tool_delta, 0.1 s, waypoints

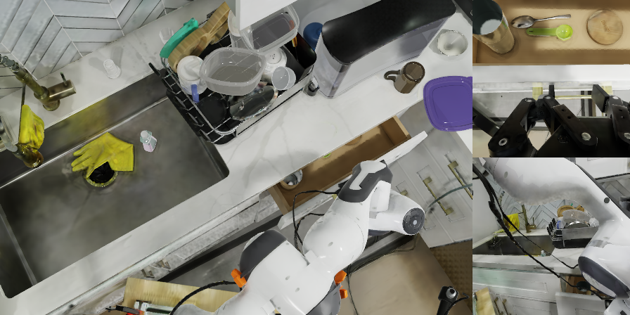R 363 1541 306, -22 88 42, 87 -2 49, 58. Camera 1692, 0 97 25, 100 0 0

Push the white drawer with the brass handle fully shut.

R572495532504506500499
